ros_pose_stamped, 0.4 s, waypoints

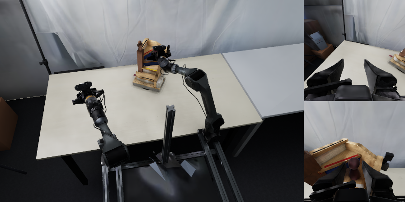R 583 -79 230, 97 8 -24, 8 -100 0, 44. L 248 377 285, 86 29 -43, 31 -95 -1, 53. Camera -560 166 1146, 62 -12 -78, -18 -98 0
right_pose: {position: {x: 0.5825, y: -0.0788, z: 0.2296}, orientation: {x: -0.788, y: -0.032, z: -0.614, w: 0.026}}
right_gripper: {position: 0.0438}
left_pose: {position: {x: 0.2476, y: 0.3765, z: 0.2851}, orientation: {x: -0.835, y: -0.132, z: -0.527, w: 0.088}}
left_gripper: {position: 0.0533}

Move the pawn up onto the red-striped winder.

right_pose: {position: {x: 0.5828, y: -0.0779, z: 0.2333}, orientation: {x: -0.784, y: -0.030, z: -0.619, w: 0.026}}
right_gripper: {position: 0.0441}
left_gripper: {position: 0.0538}
